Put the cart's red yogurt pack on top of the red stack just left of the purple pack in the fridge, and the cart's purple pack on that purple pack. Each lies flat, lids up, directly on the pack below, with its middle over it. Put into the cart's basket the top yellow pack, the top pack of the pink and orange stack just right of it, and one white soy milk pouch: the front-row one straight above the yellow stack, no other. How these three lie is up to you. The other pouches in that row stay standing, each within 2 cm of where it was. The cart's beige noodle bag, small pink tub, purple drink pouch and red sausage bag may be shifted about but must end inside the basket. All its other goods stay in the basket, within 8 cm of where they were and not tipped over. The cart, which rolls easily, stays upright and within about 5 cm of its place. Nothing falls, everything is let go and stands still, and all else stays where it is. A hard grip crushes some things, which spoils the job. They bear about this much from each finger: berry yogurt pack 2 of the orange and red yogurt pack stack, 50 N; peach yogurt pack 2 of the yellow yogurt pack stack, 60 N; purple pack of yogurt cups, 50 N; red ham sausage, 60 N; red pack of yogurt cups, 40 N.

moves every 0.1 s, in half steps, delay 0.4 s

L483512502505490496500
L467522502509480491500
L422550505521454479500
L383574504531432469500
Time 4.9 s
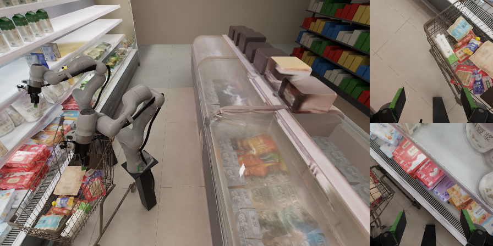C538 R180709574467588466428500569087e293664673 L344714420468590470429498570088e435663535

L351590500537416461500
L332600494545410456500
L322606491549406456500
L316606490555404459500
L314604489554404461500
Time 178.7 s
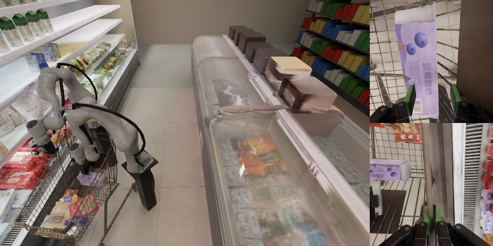C538 R236781499499600502400499505010e244647593 L292832498500600509516491598058e333666495

R525486505496498495490
R522484505496498495490
R515484506496498495490
R510484506496498495490
R506484506496498495490
R506484506496498495490
R506484506496498495490
R506484506496498495490
R506484506496498495490
R500500500500500500490
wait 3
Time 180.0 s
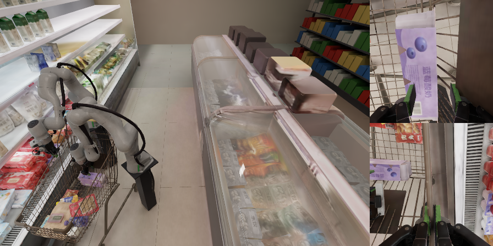C538 R237781499499600501400499505010e244647594 L291832498500600509516491598058e333666495

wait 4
R500500500500500500540 L500498500500500500529
R500500500500500500540 L501498498500500500529
R500500500500500500540 L500498500500500500528
R502500501500500500540 L500498500500500500516
R504500500500500500540
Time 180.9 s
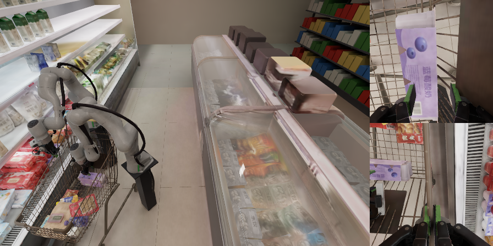C538 R237781499500600501400500505010e244647594 L291832498500600509516491598059e333666495

R504500500500500500540
R503500499500502500531
R502500501500502500519
R500500500500502500507
hold
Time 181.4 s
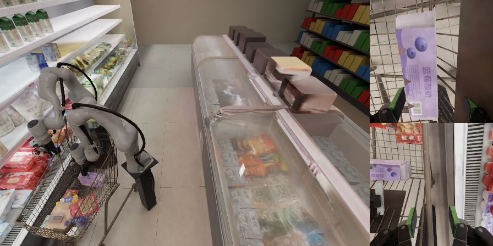C538 R237781499499600501400499504068e244647594 L291832498500600509516491598088e333666495

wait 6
R500490500 L497508489500500491500
R498482499 L492516477501500482500
R496456500 L486530467500502475500
R495434502 L477542462499502470500
R484414509 L478558474498502478500
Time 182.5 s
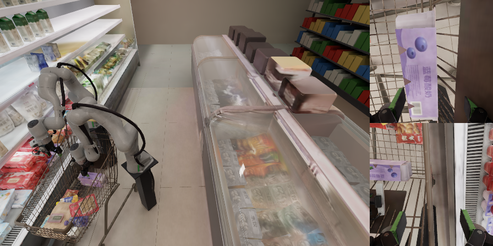C538 R237781499499600501400499505087e244646594 L292833498500600509515491598088e333667496

R473404515499498497500 L483572486497502485500
R477426517 L491566495498504492500
R469432524501496494500 L497562498497504494500
R463440530502496492500 L495556502498504495500
R461444529502496492500 L490548501
